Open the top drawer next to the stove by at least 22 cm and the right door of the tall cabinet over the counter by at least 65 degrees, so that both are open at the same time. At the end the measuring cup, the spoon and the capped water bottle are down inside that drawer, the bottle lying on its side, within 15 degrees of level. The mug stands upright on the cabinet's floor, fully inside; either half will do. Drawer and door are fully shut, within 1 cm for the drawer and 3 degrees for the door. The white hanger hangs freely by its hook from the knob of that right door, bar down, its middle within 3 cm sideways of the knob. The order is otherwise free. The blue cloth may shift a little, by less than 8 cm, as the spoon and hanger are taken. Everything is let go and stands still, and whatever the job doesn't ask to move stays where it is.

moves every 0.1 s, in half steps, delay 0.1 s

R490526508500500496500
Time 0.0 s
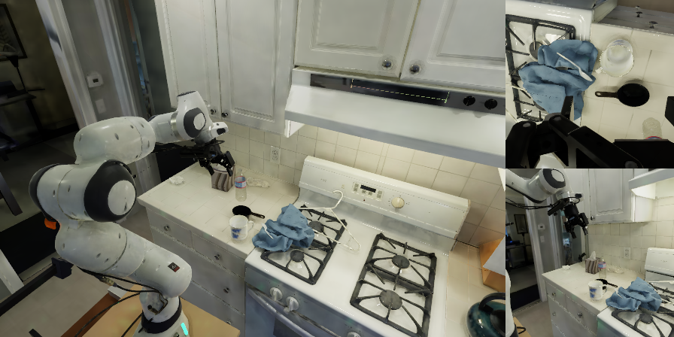C531 R472652480529595504414525544084e415585363

R480554518501500491500
R480552518501500491500
R478564522500500488494
R479568524500500484494
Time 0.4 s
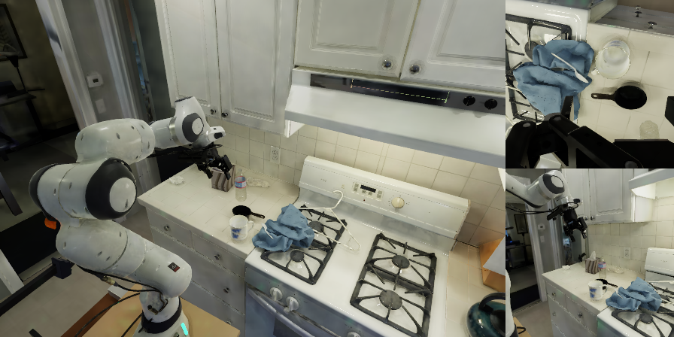C531 R469658482531595504414526543084e415585364

R475578527501500482495
R480564523500500484500
R480566523501500487500
R480568525502500485500
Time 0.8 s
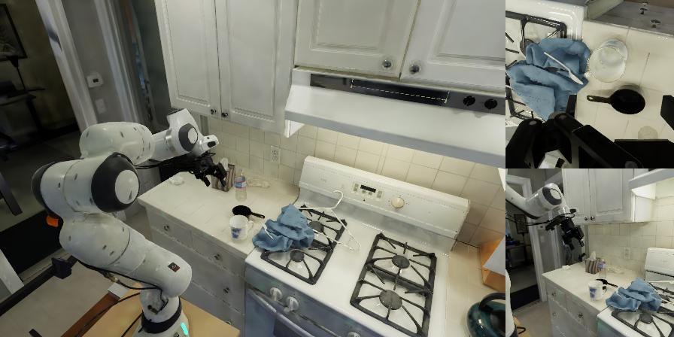C531 R464668485537593504415532542078e415584367

R476576528501500482500
R481562524502500485500
R481566524502502485493
R486570524502502485493
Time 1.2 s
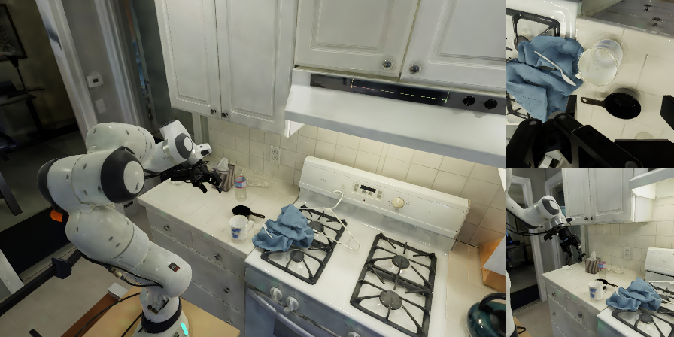C531 R460679488542590504417537542077e416584373

R482580527502500485494
R487566522501500487500
R488570521503500488500
R488572521503500488500
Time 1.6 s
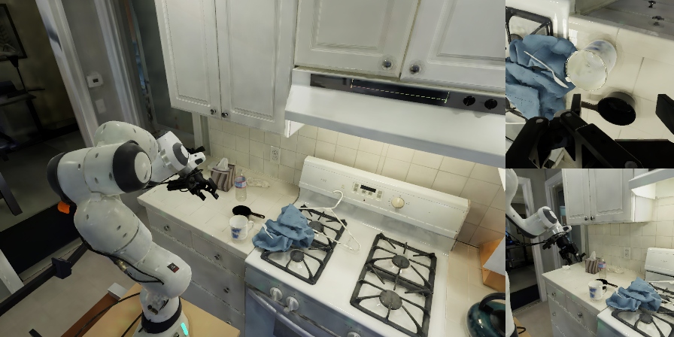C531 R456690491548588504419543541071e417583380

R483582520502500485500
R486568515503500488500
R485574514502500489495
R486578512503500490495
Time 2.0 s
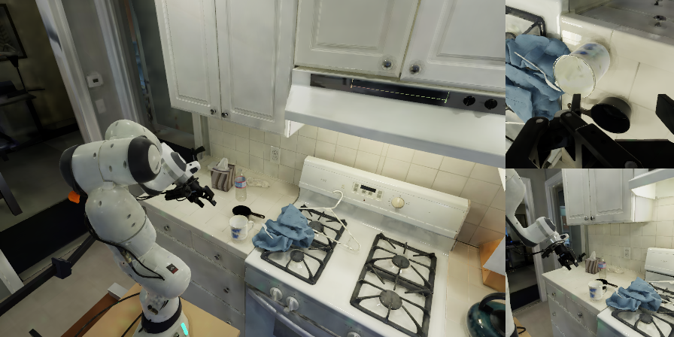C531 R453700492554584504422548540070e420583388

R481586512503500488500
R484572511502500492500
R483576506502502492500
R485576505503502490500
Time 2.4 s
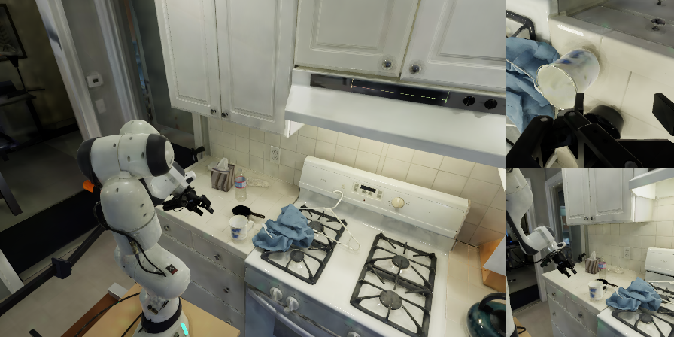C531 R450712492558581504425552540066e425584398

R485584505503502488500
R488568505501502491500
R485572502501502491500
R483574501502502489500
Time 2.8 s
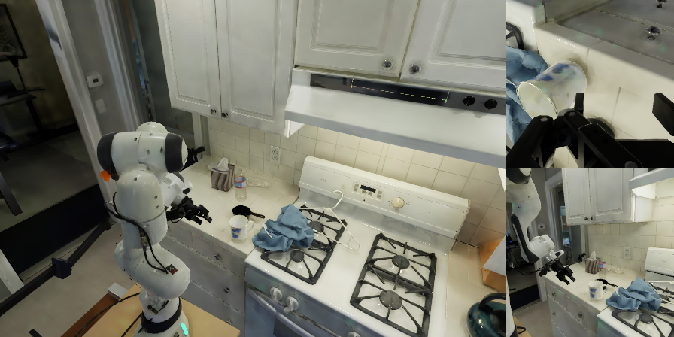C531 R448724491562579505427555540066e431587409

R480582498501500487500
R483568501502500489500
R484572500502500489500
R488576500502502489500
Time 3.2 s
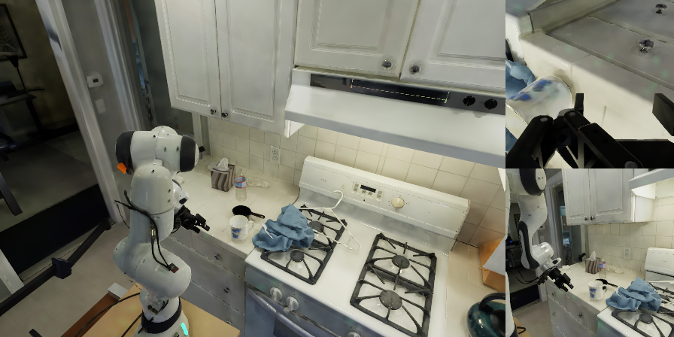C531 R445735489565576505429559539066e436592420

R488586497501502487500
R489572498502502489500
R493578500502500489500
R497582501503500488500
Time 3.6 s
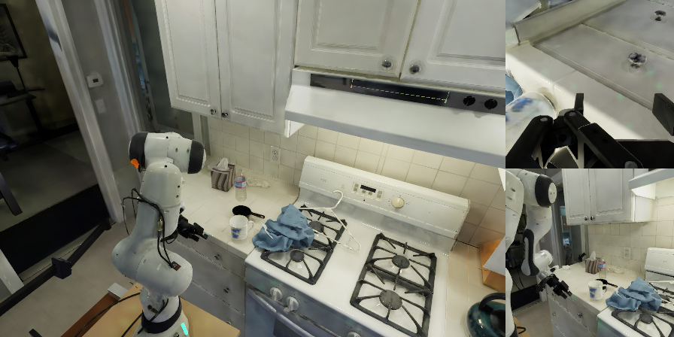C531 R442746486569573504432562539066e438599430

R500590500504500486500
R501574503503500488500
R506578506502500489500
R514582511503500488500
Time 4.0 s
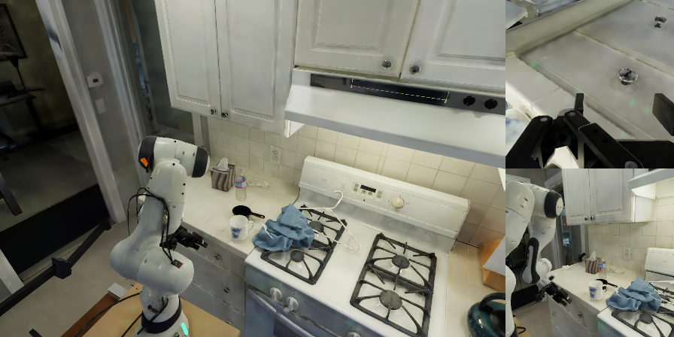C531 R442757484572569505435565539066e439608441

R522582513503500488500
R523578512503500488500
R523570512502500489500
R534560518503500490500
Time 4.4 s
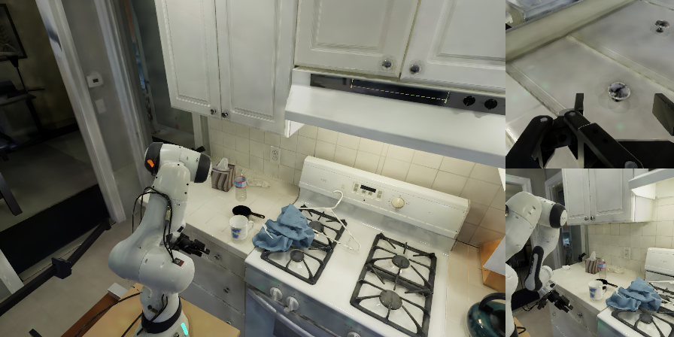C531 R445769484575566505438568538066e439618448

R545552522504498493500
R539534521503498495500
R540530519
R534526518
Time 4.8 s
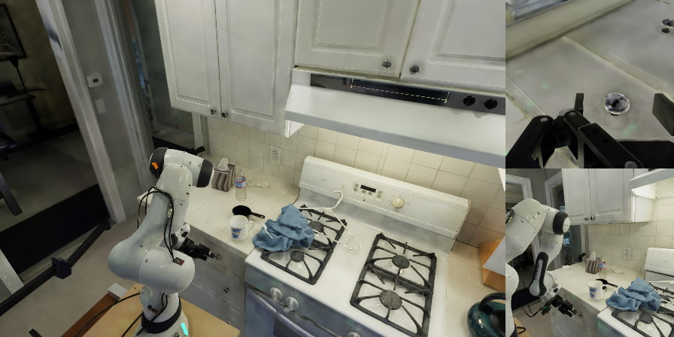C531 R450776485577564505439570538066e440625452

R534526518
R530526516
R521522512
R517522510
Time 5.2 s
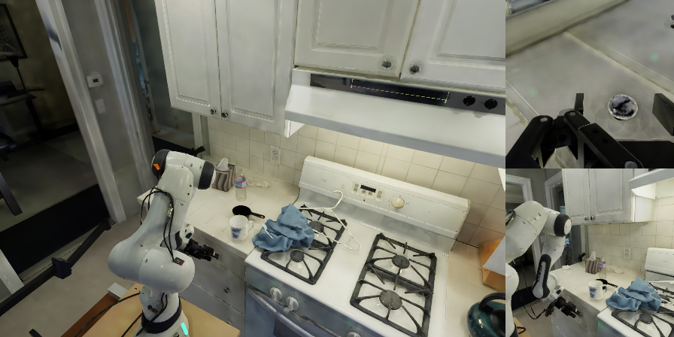C531 R455778487578562505441571538066e441627454

R515520509
R515520509
R517520510
R518522508
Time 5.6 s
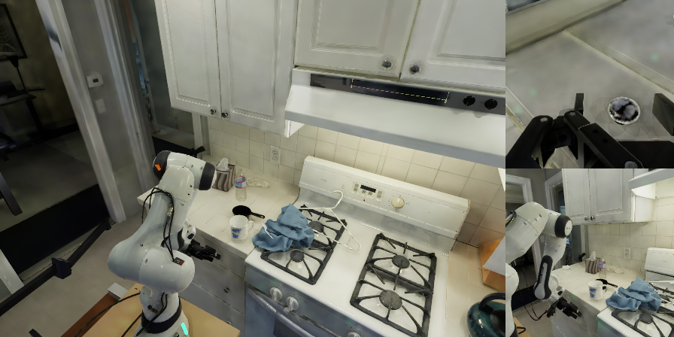C531 R457780488578562505441571538066e442629454

R517520507
R512518507
R508514507
R503510506
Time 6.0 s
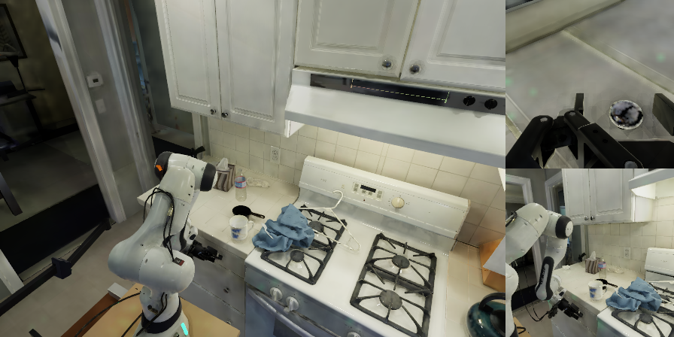C531 R459781488578562505441571538066e442630455

R503510506
R504508505502500504460
R504508505502500504460
R502508504502500504460
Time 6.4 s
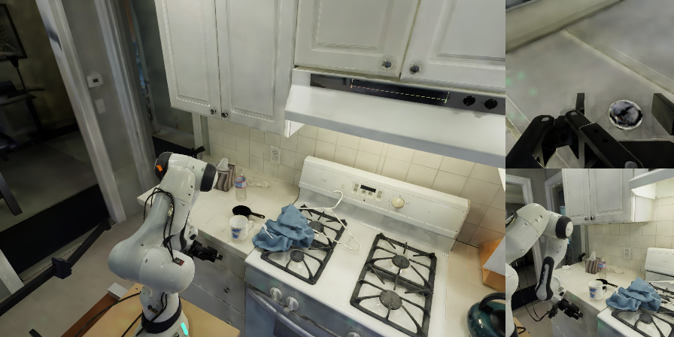C531 R459782488578562505441571538059e443630455

R502508504502500504460
R502508504502500504460
R505506503501500503462
R512502500502502501468
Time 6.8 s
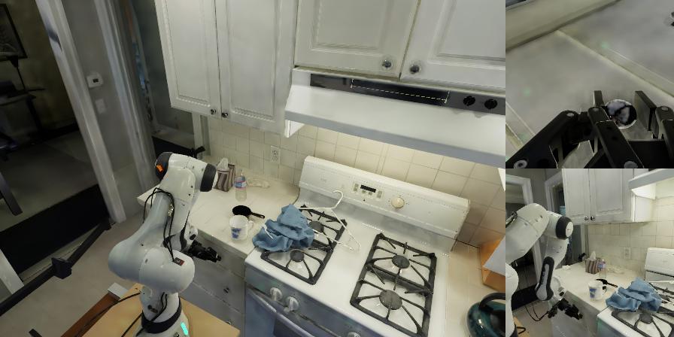C531 R458782489577563506440570538032e443630455

R512502500502502501468
R512502500502502501468
R512502500
R512502500
R512502500
R512502500
R512502500
R512502500
R512502500
R512502500
R512502500
R512502500
R512502500
R512502500
R498502480
R484502460
R469502435
R452502411
R458502417
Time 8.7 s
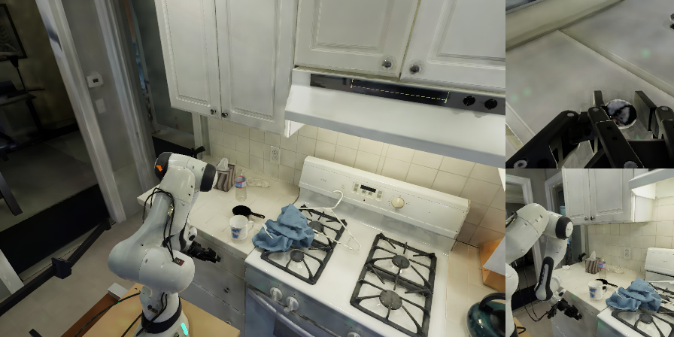C531 R456782487577563506440570538032e442630455

R452502409
R452502409
R460502423
R461502424
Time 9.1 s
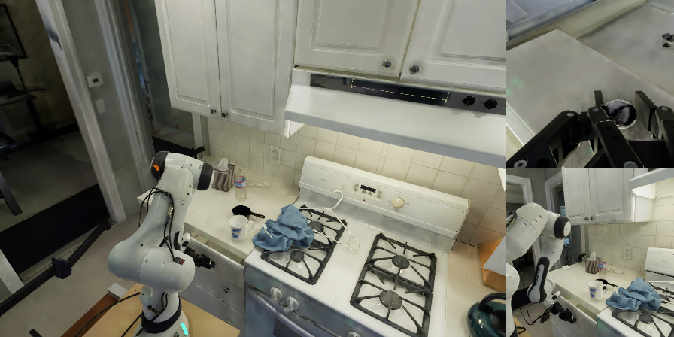C531 R451782478577563507440570538032e439629455

R464502427
R466502431
R469502435
R472502442
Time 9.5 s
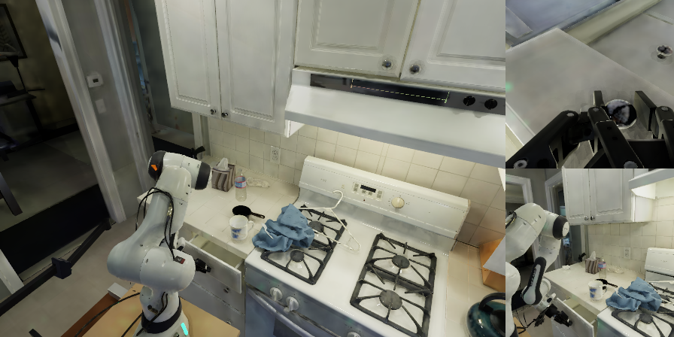C531 R447782471577563508439570539032e437629455

R476502446496506502490
R478502450496506502490
R477502452496506502490
R478502450497506501490
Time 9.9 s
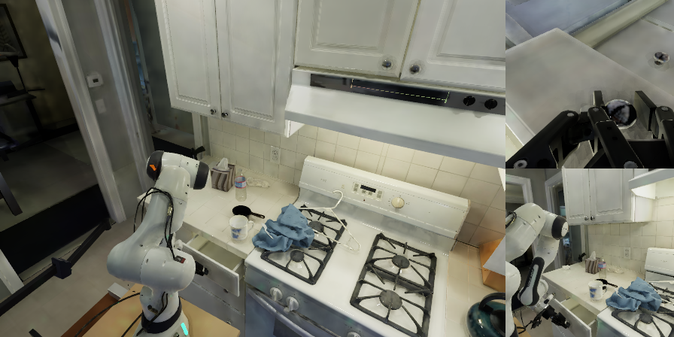C531 R445782468577563508439570539032e436629455

R478502450497506501490
R481500454497506501490
R484500460497506501490
R486500464497506501490
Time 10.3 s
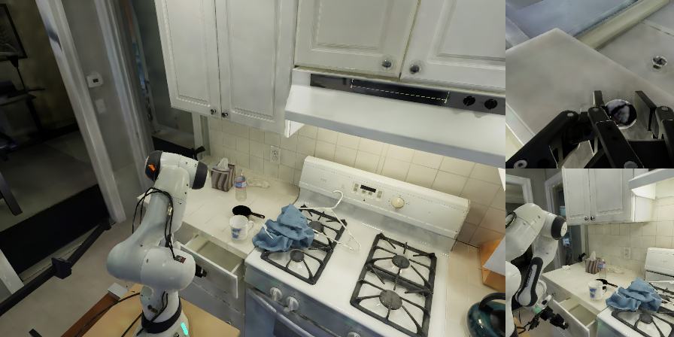C531 R443782466577563508439569539032e435629455

R489500468497506501490
R491500469497506501490
R491500469497506501490
R491500469497506501490
R491500472
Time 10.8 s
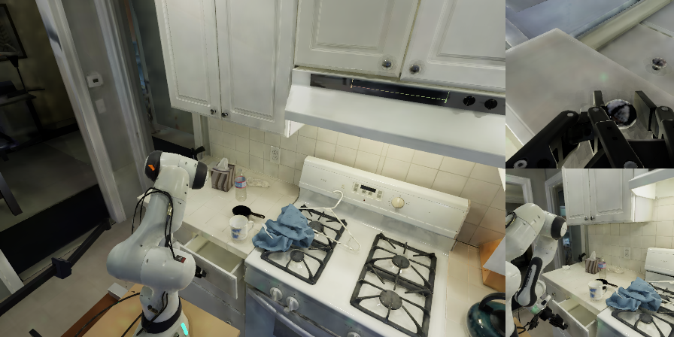C531 R442782465577563508439569539032e434629455

R495500476
R499500486
R504500493
R508500498
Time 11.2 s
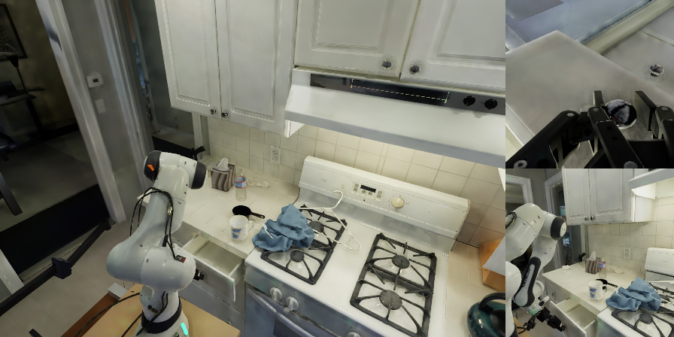C531 R440782462577564506439569539032e433629455

R509500501
R509500501
R509500501500500500521
R509500501500500500521
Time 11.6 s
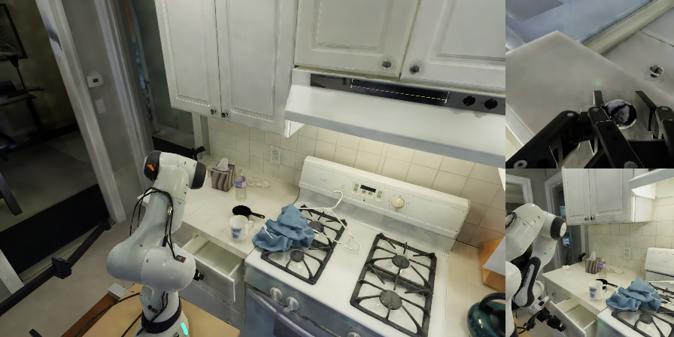C531 R440782461577564506440569539032e433629455

R509500501500500500521
R509500508500500500516
R508498521500498500507
R508498526
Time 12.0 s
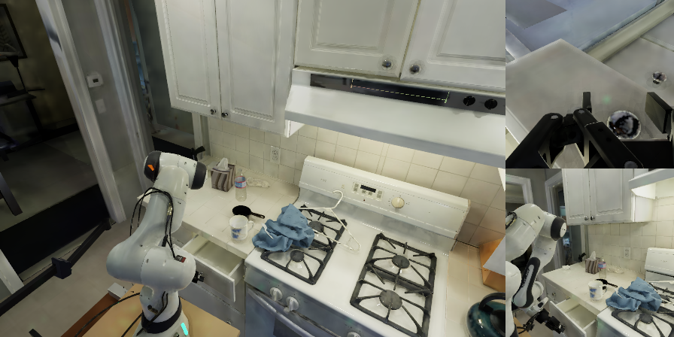C531 R441783458577563504440570539053e433629455

R506498525
R505498526
R505498526
R505498526
R505498526
R505498526
R491480532
R474462536
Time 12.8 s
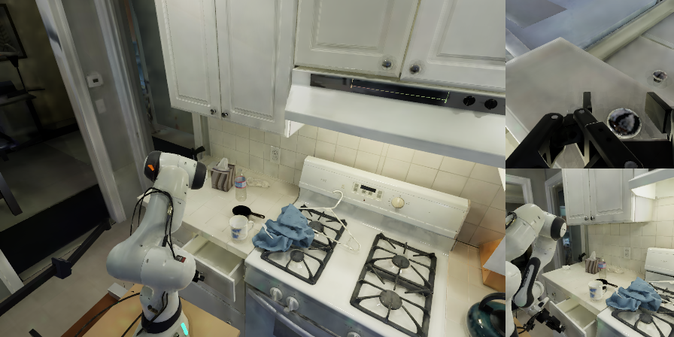C531 R441783460577563504441570540053e433629455

R453428537500500512490
R437398539501502522490
R440382534501504533478
R457376526501506542487
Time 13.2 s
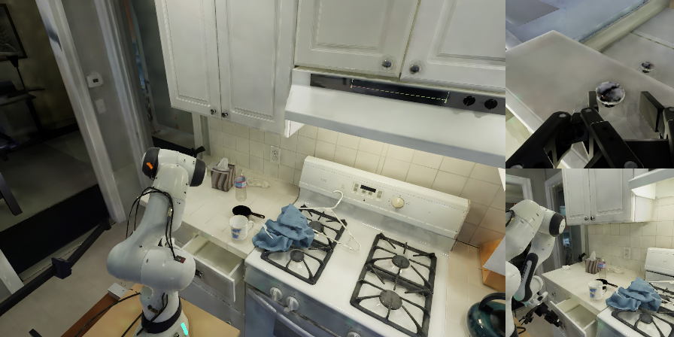C531 R433776465573568503437565542042e434622451

R472376516501506545474
R479378508503508546482
R492388518503508546475
R502398529504506544480
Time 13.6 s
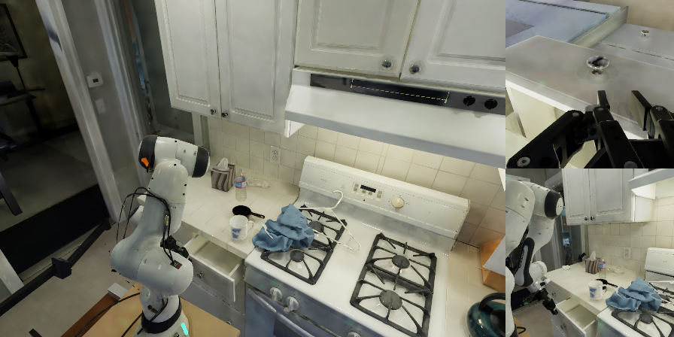C531 R425762470553585498426548548020e440605437

R526426546505504535486
R543452558504502525494
R540474547501498517500
R538500550500498516500
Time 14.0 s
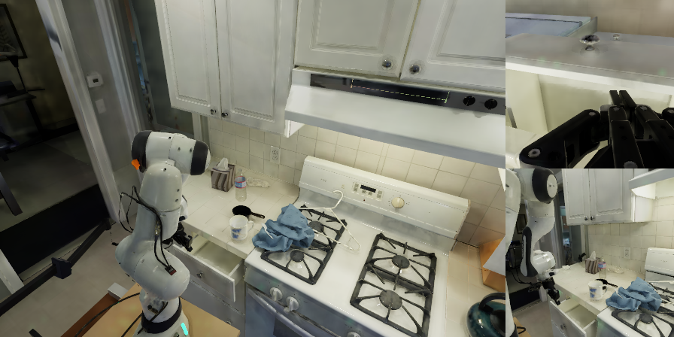C531 R429752478536593498421532553002e443595424

R537518559500500516500
R525544548499500513500
R512570530498498511499
R496590514498496508499
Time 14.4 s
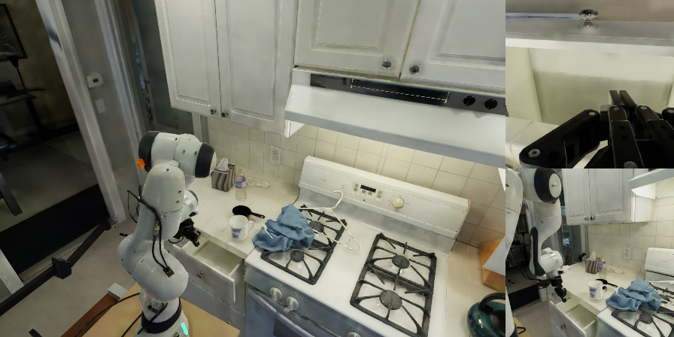C531 R435753485530595498420526555002e448597425

R490600506498494503499
R480590498
R475576492
R470550487
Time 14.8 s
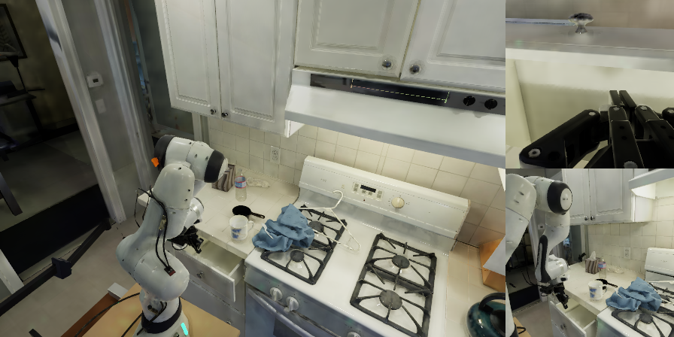C531 R435765484527596497419525553002e453605433

R472530484
R478514487
R484506488
R485504482503498499499
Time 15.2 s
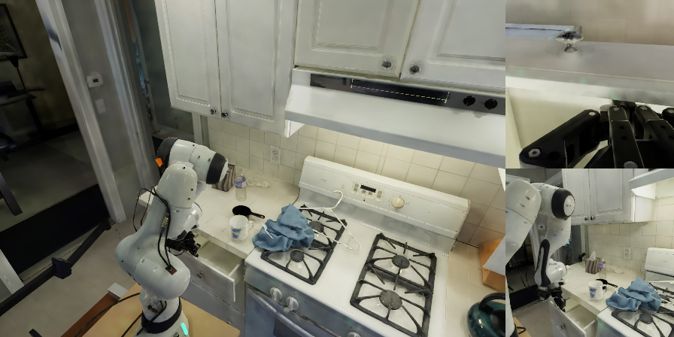C531 R432770482527596496419525553002e454609437

R484504476
R476502465499498502499
R469502454
R460502439495498504499
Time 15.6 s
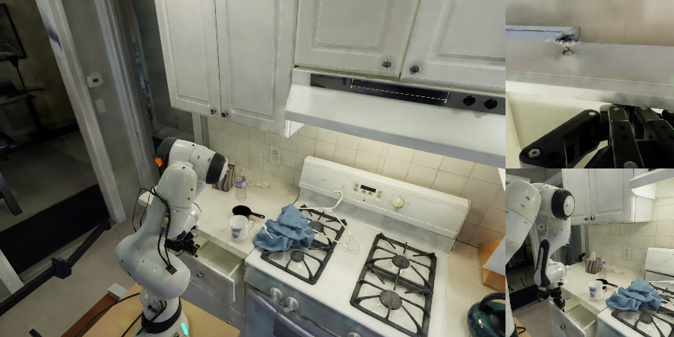C531 R431770481526596496419524554002e453609437

R454500429494498503499
R448498416491500504499
R443496408491500504499
R438494401488502505499
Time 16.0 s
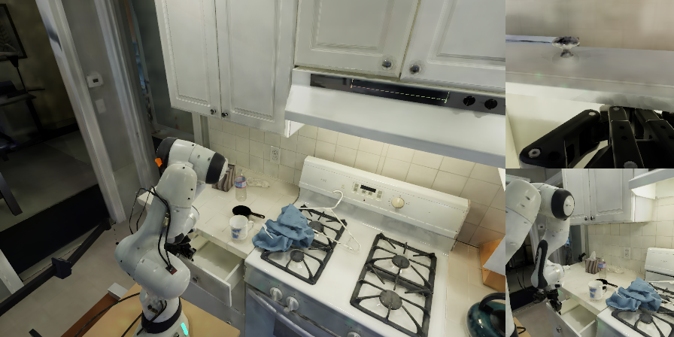C531 R426771474523597493419523553002e453609437

R436494397488502505499
R448492416492502502499
R453492423492502502499
R457490431495502501499
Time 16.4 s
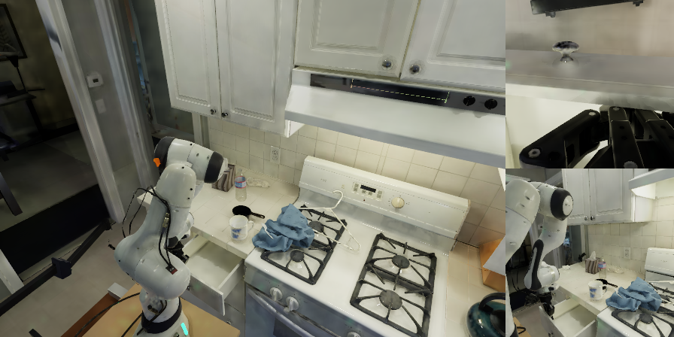C531 R419772463520597488418524553002e452608437

R461490437495502501499
R465490442
R468490448496500500499
R472490453
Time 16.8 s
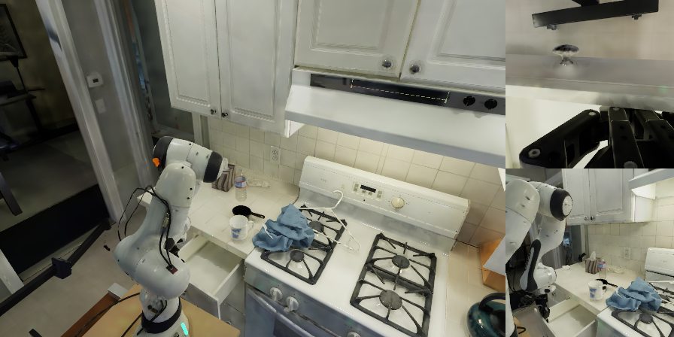C531 R415772457518597485419524553002e451608437

R475488460497500501499
R477488461
R476488462
R477488463498500499499
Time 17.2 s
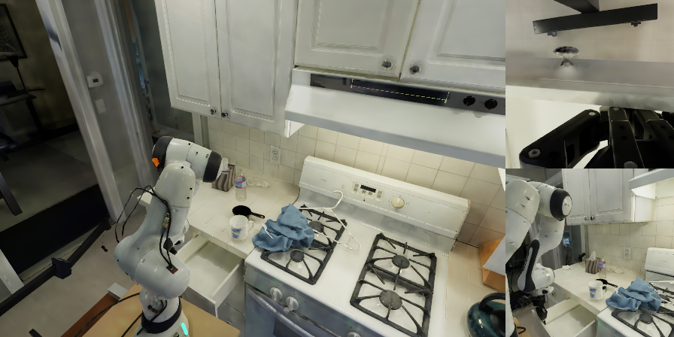C531 R413772454517597483419524553002e450608437

R477488463
R482488468
R483488474
R485488477
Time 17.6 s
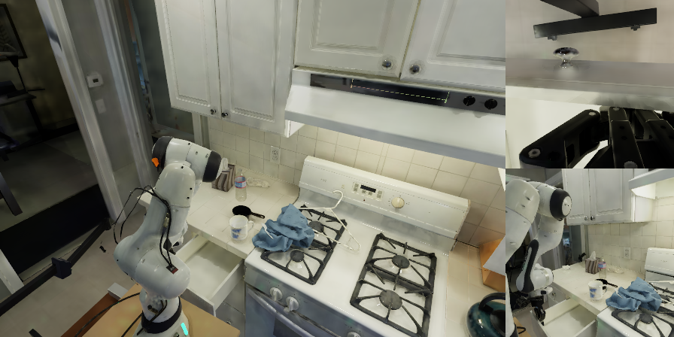C531 R412772452517597482419524553002e450608437

R489488479
R489488479
R489488479
R489488479
R489488479
R494462487
R499436497
